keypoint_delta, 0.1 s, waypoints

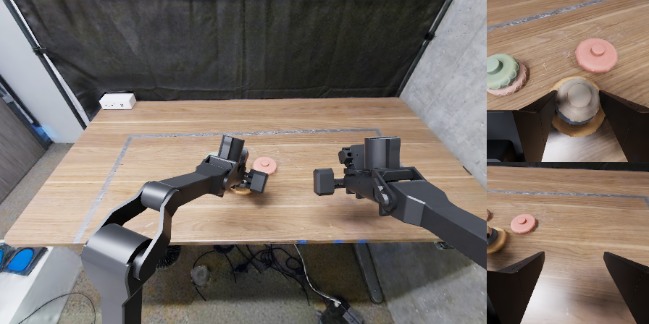R 252 479 405, -8 64 76, 100 1 10, 75. L -11 568 485, 25 71 66, 93 1 -37, 48. Camera 622, -1 72 69, 100 1 0

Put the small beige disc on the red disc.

R500501500503500500494499500 L502488500489501505505501497
